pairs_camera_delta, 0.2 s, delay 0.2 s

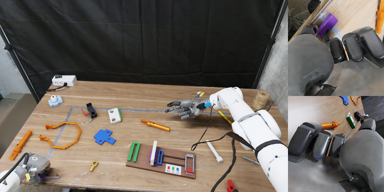R 127 68 1002, -92 32 -20, 3 -47 -88, 59, tips -79 -130 231, -76 -200 232, -31 -138 134, -12 -143 127, 7 -146 125. L -434 352 845, -27 73 63, -6 -66 75, 17, tips -49 157 218, -50 184 219, -18 147 127, 0 152 117, 17 159 112. Camera 836, 1 -75 -66

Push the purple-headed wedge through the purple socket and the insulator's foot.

R: position x=+0 y=+0 z=+0 grip=+2 thumb thumb_x=+0 thumb_y=-1 thumb_z=+0 index index_x=+0 index_y=+1 index_z=+0 | L: position x=+0 y=+0 z=+3 rotation rx=+0.1 ry=+0.0 rz=+0.0 grip=-12 thumb thumb_x=+2 thumb_y=+3 thumb_z=-1 index index_x=+1 index_y=-3 index_z=-1
